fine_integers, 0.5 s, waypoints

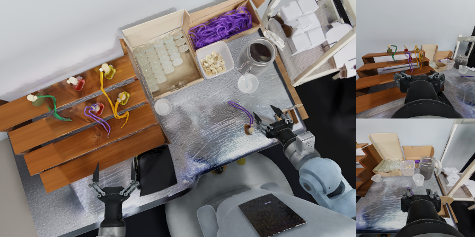R 293 -199 108, 74 3 -67, 2 -100 -2, 65. L 299 318 187, 92 -28 -27, -29 -96 0, 104. Camera 281 113 1021, 9 -3 -100, -34 -94 0
29278,-19943,10796,-28510,-157,-12557,6515,29876,31752,18665,23480,-3502,17726,10360

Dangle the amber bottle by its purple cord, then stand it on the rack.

27435,-17922,9491,-29813,607,-10035,4623,29876,31752,18665,23480,-3502,17726,10360
